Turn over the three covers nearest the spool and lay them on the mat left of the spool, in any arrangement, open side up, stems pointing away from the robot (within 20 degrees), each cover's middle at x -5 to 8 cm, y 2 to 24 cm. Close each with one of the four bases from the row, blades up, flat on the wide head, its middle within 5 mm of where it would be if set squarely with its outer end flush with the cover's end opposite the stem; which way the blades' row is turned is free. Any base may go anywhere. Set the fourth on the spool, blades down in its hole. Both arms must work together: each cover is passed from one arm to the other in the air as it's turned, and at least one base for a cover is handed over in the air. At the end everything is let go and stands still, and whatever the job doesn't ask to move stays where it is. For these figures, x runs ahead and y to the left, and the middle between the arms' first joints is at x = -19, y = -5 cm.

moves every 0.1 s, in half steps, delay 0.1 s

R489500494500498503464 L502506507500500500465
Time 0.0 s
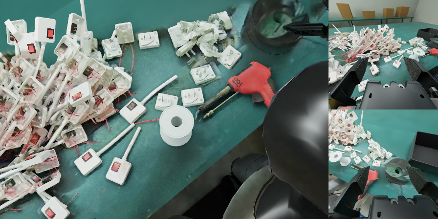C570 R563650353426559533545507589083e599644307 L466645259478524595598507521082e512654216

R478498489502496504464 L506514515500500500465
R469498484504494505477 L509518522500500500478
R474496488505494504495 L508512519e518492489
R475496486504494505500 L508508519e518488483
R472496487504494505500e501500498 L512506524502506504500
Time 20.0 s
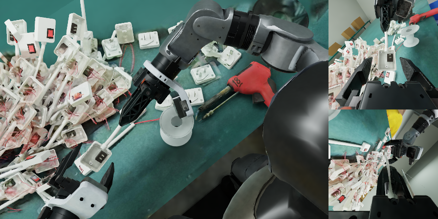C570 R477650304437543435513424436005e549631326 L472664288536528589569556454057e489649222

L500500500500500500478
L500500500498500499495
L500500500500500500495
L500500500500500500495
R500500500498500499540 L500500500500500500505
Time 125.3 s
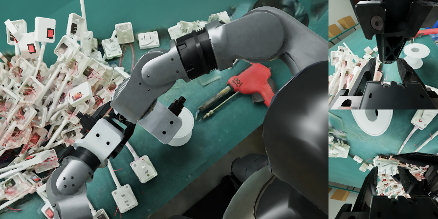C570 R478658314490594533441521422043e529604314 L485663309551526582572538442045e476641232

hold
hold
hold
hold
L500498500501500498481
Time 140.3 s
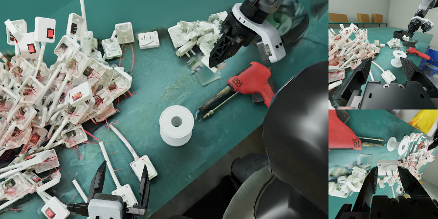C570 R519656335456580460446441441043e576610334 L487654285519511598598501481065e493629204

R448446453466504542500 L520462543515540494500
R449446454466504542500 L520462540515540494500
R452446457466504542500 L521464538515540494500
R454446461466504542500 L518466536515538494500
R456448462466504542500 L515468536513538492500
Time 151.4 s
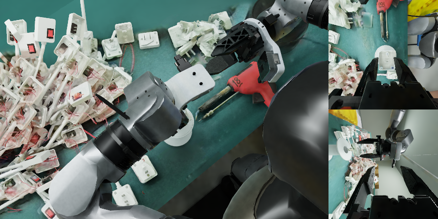C570 R516640329421489440512401503057e581627330 L508663304530594516545501411034e472618267

L500512500
L500514497
L501514498
L501516498e498496499
L501516498e498496499
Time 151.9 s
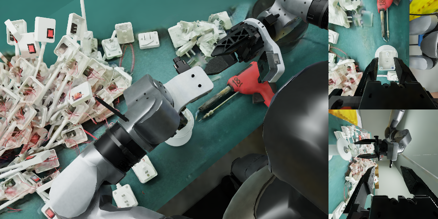C570 R516640329421489440512401503057e581627330 L507665305530594518545502411034e471619267

L505514494
L506518492
L500500500500500500500
hold
L500500497
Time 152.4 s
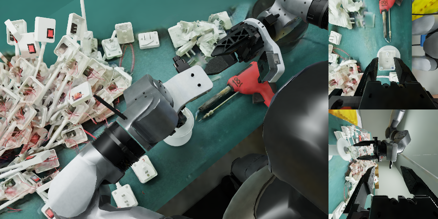C570 R516640329421489440512401503057e581627330 L507665306530594519545504411034e471618267

hold
hold
L502498494
L504494491495498496500
L506492489494498495500
L507490490494498495500
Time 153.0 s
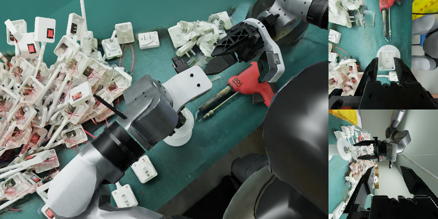C570 R516640329421489440512401503057e581627330 L507665305529594518546503411034e471618267

L506492489495500496500
L505498494
L505504496
L504508498
L505512496
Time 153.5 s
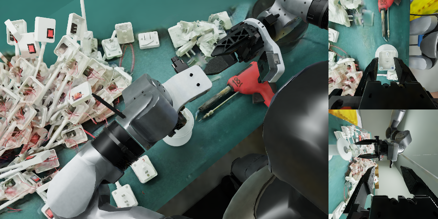C570 R516640329421489440512401503057e581627330 L507664304530594517546501411034e471618267

L505514496
L504514498e498498499
L504514498e498496499
L504514495
L504514495
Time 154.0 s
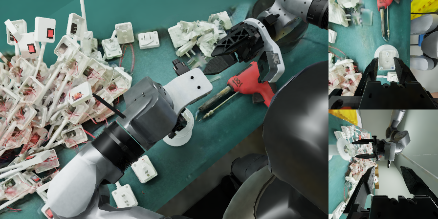C570 R516640329421489440512401503057e581627330 L508666304530594517546501411034e471618267

L502512497
L502514497
L502514497
L502514497
L504510498
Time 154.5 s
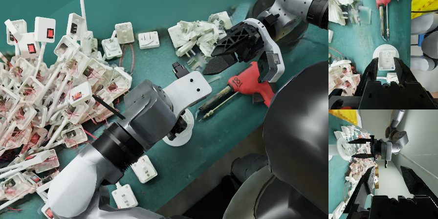C570 R516640329421489440512401503057e581627330 L508669304531594516546500411034e471619266

L503506500
L503504500
L501504498
L503504500
L503504500
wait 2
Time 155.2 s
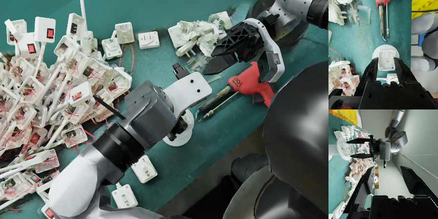C570 R516640329421489440512401503057e581627330 L508669304531594516546500411034e471619266

hold
L501500498498500499520
L500500497498500499520
L501488498500500500513
L500478500
L498466499
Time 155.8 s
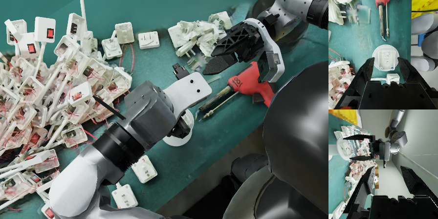C570 R516640329421489440512401503057e581627330 L508669304531594516546500411053e471619266

L500460497
L496462492
L494464491
L494468488
L494470488
